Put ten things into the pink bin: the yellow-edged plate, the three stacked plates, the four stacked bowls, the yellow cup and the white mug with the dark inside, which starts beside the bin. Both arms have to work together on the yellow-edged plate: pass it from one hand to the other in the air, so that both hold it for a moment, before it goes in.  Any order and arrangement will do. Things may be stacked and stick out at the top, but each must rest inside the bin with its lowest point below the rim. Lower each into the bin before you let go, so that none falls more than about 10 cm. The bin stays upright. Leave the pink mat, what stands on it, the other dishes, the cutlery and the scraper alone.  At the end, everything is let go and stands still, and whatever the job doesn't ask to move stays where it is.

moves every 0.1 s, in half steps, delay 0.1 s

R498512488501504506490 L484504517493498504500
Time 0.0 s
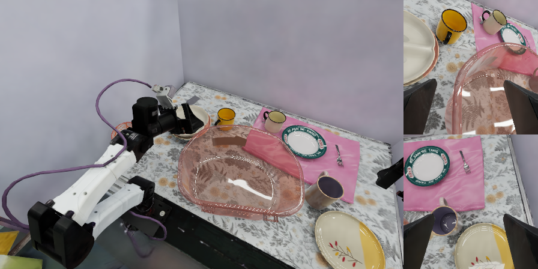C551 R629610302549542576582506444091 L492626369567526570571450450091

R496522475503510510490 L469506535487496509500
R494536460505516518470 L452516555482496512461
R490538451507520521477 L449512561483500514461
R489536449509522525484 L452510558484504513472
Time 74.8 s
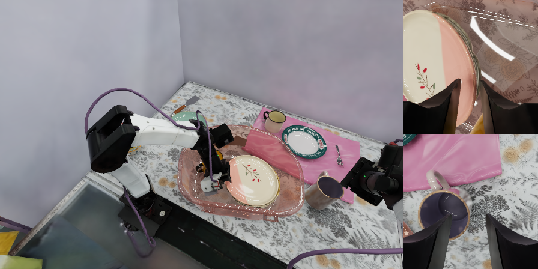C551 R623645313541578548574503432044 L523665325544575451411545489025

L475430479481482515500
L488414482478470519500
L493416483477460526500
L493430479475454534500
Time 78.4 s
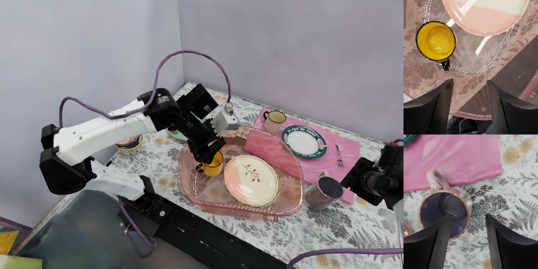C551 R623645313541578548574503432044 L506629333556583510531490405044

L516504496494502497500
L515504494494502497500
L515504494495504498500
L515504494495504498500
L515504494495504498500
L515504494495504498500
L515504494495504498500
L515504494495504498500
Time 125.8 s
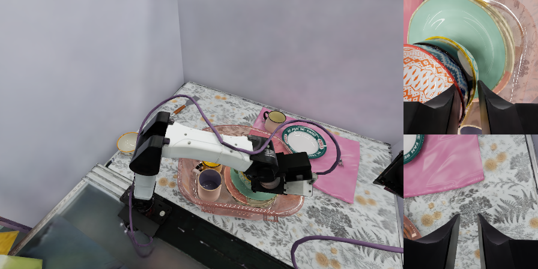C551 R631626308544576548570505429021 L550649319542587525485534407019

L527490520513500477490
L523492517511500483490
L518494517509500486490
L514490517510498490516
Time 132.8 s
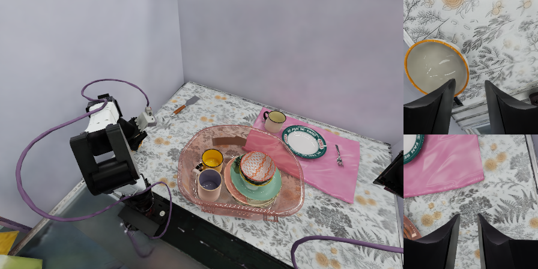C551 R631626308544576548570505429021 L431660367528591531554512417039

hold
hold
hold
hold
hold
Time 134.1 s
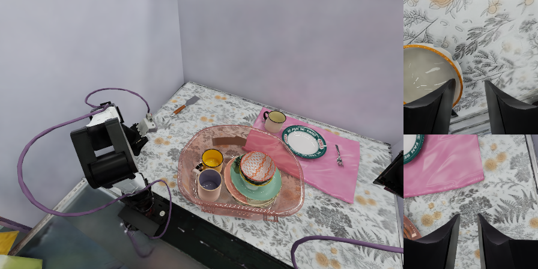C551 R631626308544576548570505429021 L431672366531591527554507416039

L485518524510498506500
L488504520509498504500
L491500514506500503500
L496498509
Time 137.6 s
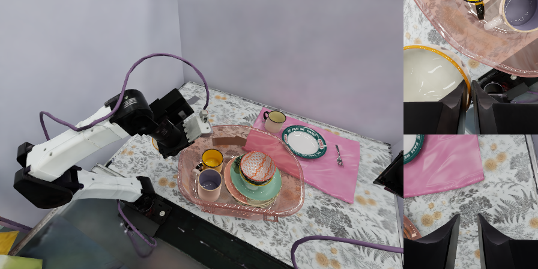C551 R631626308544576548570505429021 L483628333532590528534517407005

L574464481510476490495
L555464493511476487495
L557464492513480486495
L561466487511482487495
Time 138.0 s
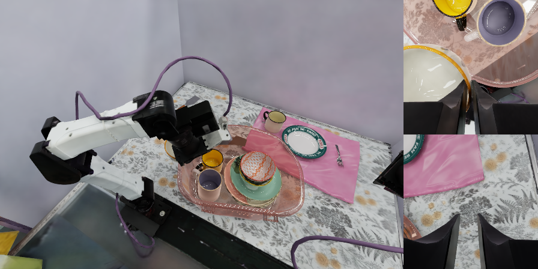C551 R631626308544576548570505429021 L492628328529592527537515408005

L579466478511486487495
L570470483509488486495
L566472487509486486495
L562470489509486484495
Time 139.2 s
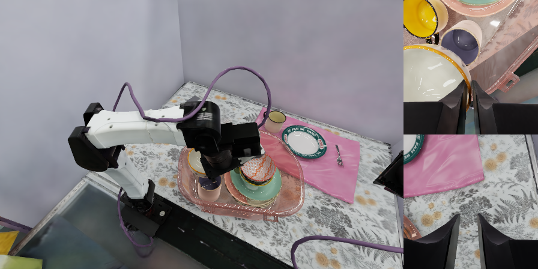C551 R631626308544576548570505429021 L511628315527593523538512408005

L537470505512494484495
L535470506512494484495
L532468508511492483495
L526468511512492484495
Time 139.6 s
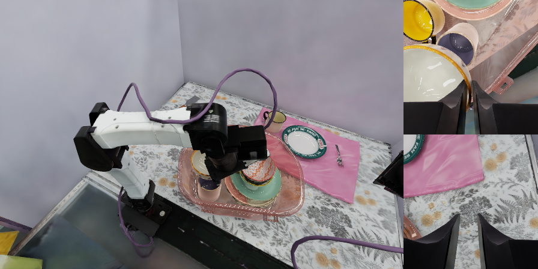C551 R631626308544576548570505429021 L514628314527594523537512408005

L523470513512492484495
L521470514512494484495
L519470515512494484495
L519470515512494484495
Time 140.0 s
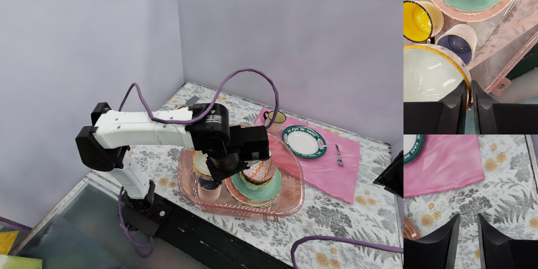C551 R631626308544576548570505429021 L514628314527594523538512408005

L519470515512494484495
L519470515512494484495
L519470515512494484495
L517472514513494486495
L514480513510494490495
L506488511508496494495
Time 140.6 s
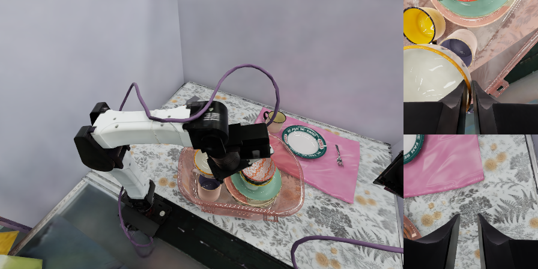C551 R631626308544576548570505429021 L516625314531591526539512409005

L503494510505496497495
L502496508
L502496508
L501496506
L501496506
L501496506
L502496508
L502496508
L501496506
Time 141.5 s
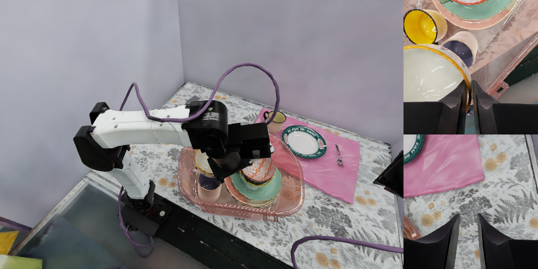C551 R631626308544576548570505429021 L516625315531591527540513409005

L503496505
L502496504
L502496504
L502496504
L501496506
L501520506505500497495
L499544507506498499495
L497574506508498498495
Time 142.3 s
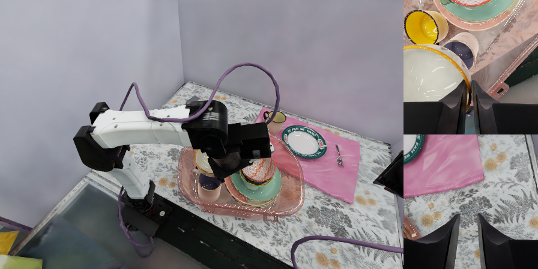C551 R631626308544576548570505429021 L517627315532590528541514410005

L492590506509498500495
L496576505509498495495
L503564505507498492495
L507558505506498490495
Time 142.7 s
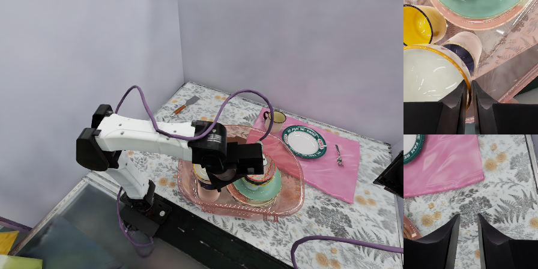C551 R631626308544576548570505429021 L515640315529590531540518410005

L506548506504498491495
L501536506503498494495
L500518504503498494523
L498508505503498496523
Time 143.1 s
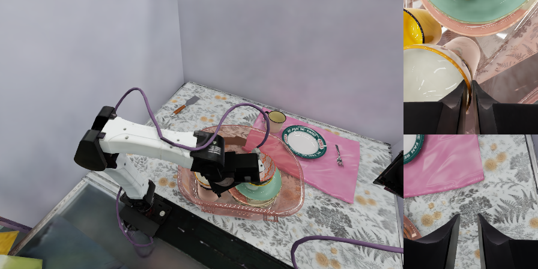C551 R631626308544576548570505429021 L516646315531589532541518411006

L494506506503498496520
L490508503
L488510499
L487512500
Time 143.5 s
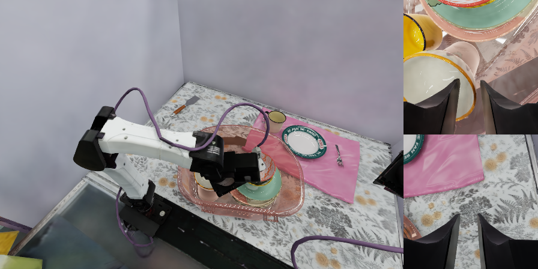C551 R631626308544576548570505429021 L517645316533588534542518411027

L485512501
L486496496
L486480491498500505500
L488446486497496506500
L489414483497492506500
L470428512496480509500
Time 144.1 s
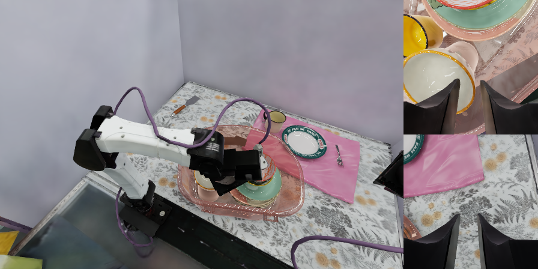C551 R631626308544576548570505429021 L519637314536587533543515411027

L444460544496470514500
L426494560497468520500
L420498575498464517500
L423490573496466509500
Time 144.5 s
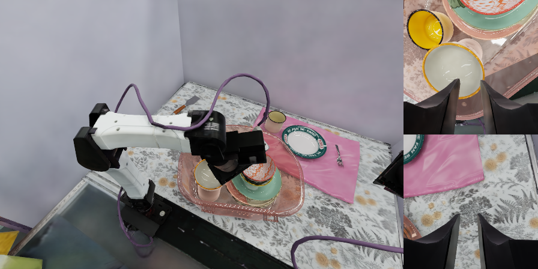C551 R631626308544576548570505429021 L515631321529588537555516418027

L424486575497466506500
L425490576496466505500
L428494573495468507500
L429498570493470508500
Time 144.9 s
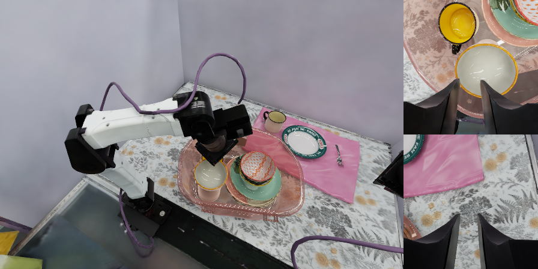C551 R631626308544576548570505429021 L507627335522588542572515432027

L430498567491472509495
L432496564490474507495
L437492561491476505500
L440488562490476503500
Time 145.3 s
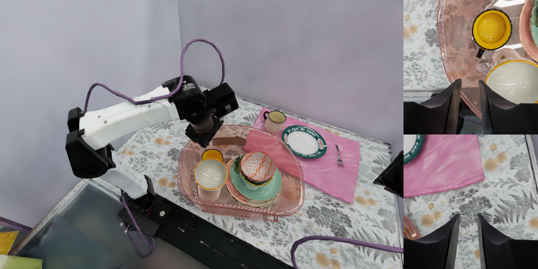C551 R631626308544576548570505429021 L497626348512588545584516447023

L442488561489476501500
L444490560489476501500
L448496560488478504500
L453500557487480505500
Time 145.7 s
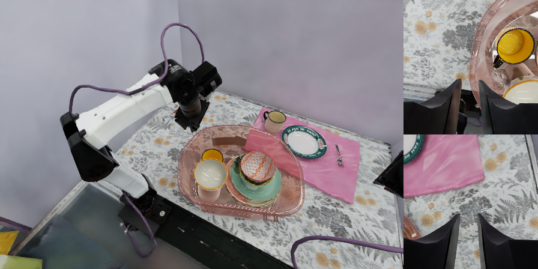C551 R631626308544576548570505429021 L489622361505588547592514464023

L458502552486482503500
L468504538488486502500
L473512526489488501500
L480520518488488499500
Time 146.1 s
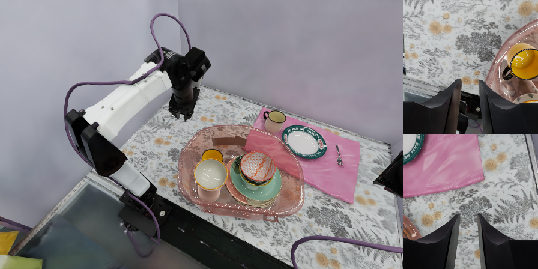C551 R631626308544576548570505429021 L483620370498588547596514476023

L481524515488486499500
L485524515488486499500
L491522514490488499500
L496520509492490498500
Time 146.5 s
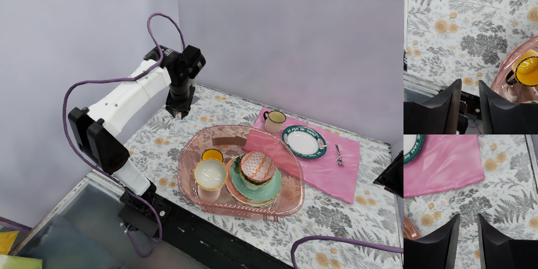C551 R631626308544576548570505429021 L479622373494589544597515482023

L498520505494490497500
L501524502494490497500
L501528502494488497500
L500532500494488497500
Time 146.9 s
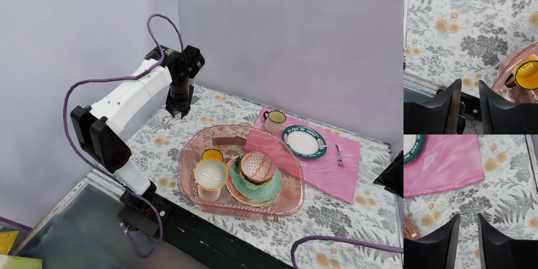C551 R631626308544576548570505429021 L479623374494589544598514486023

L497532499493490499500
L496530497491494500500
L495524496491496500500
L495524496492496502500
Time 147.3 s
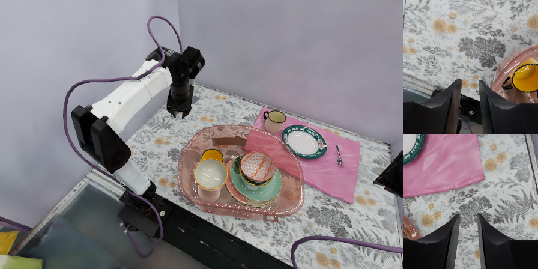C551 R631626308544576548570505429021 L480624375493589544599513489023

L495524496492496502500
L495524496492498502500
L495524496492498502500
L495524496492498502500
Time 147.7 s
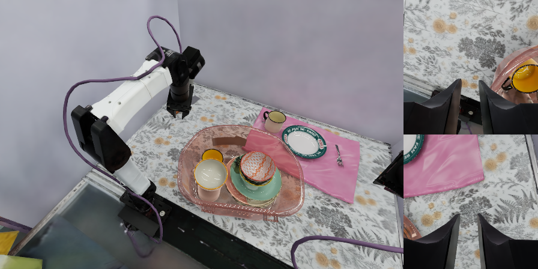C551 R631626308544576548570505429021 L480624375493589544599513489023

L494524494492498502500
L494524494492498502500
L494524494490498503500
L494524494490498503500
L494524494490498503500
L494524494490498503500
L494524494492498502500
L494522494492498502500
L497516495494498501500
L500508496
L501508497
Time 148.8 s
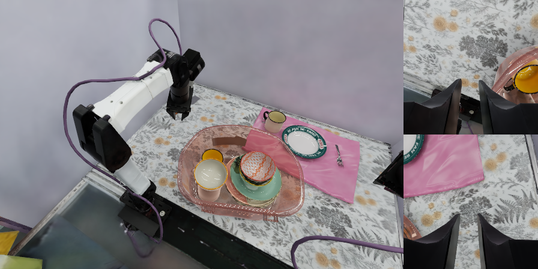C551 R631626308544576548570505429021 L479626374492590542599514490023

L501508497
L501508497
L500508496
L500508496
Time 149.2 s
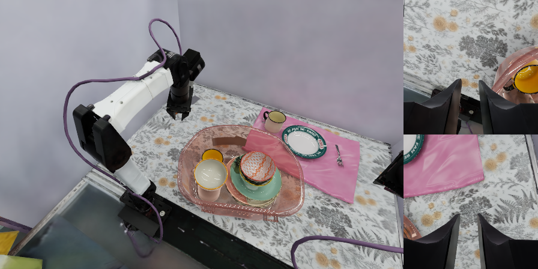C551 R631626308544576548570505429021 L479626374492590542599514490023

L500508496
L501506497
L501506497
L501506497
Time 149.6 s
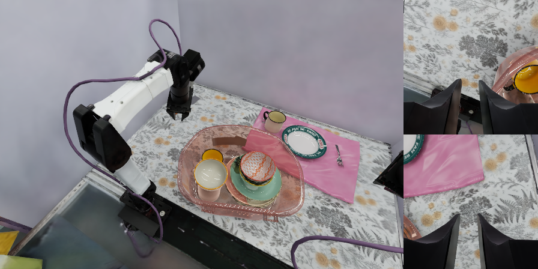C551 R631626308544576548570505429021 L479626374491590542599514490023

L501504497
L501504497
L501504497
L501504497
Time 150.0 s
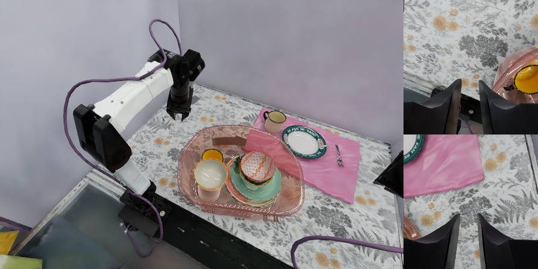C551 R631626308544576548570505429021 L479626374491590542599514490023

L501504497
L501504497
L501504497
L501504497
done
